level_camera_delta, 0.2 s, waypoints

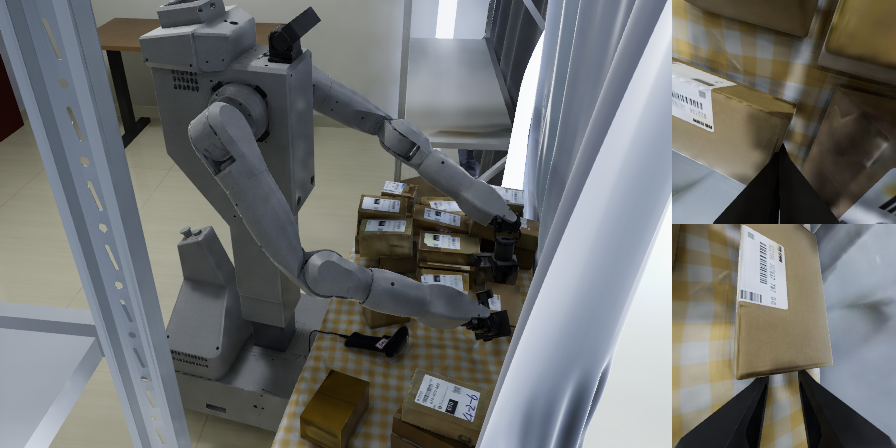R 482 1189 1186, 54 70 47, 84 -50 -21, 32. L 527 1186 1389, -2 96 -27, -8 27 96, 0. Base. Camera 1225, 0 56 83, 100 0 0

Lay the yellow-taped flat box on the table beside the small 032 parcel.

R505505515499498501501 L498500482495501501500 B500500499
